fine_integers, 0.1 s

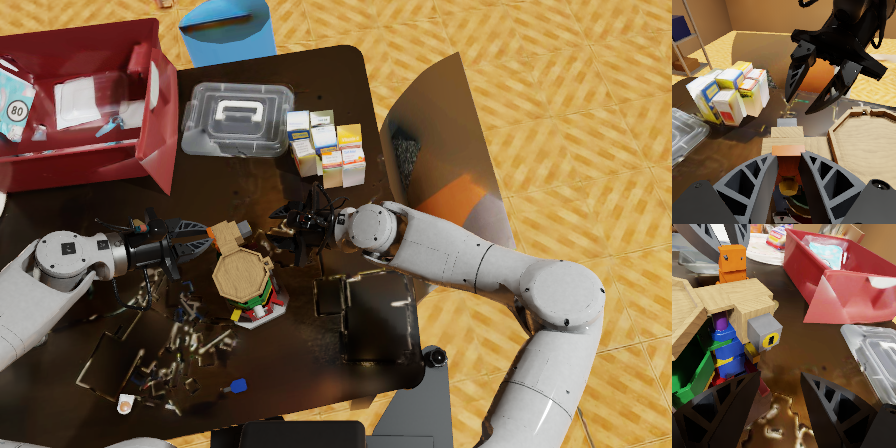R 473 98 191, 25 81 -52, 97 -18 19, 34. L 436 224 237, 40 -75 -52, -89 -45 -4, 23. Camera 69 -40 1194, 38 2 -92, 1 -100 -1
47346,9833,19097,-17470,-16243,-11559,3350,43629,22380,23674,20177,-12650,11644,2321

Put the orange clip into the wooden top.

47335,9825,19076,-17468,-16241,-11560,3342,43632,22374,23258,20215,-12640,11620,1880
